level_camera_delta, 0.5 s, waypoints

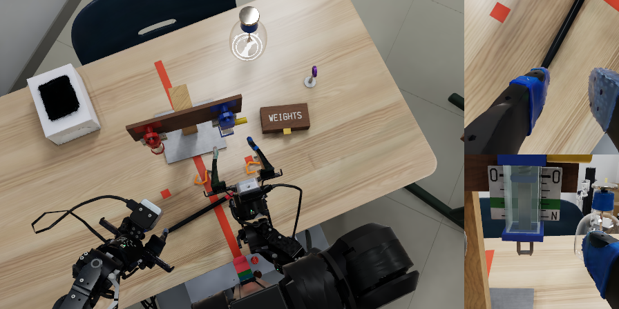R 4 924 243, -27 -21 94, 96 0 28, 64. L -145 940 73, 37 83 43, 83 -9 -55, 23. Camera 1105, 0 97 23, 100 0 0

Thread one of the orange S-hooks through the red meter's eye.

R517567473449487481506 L500500500500500500501
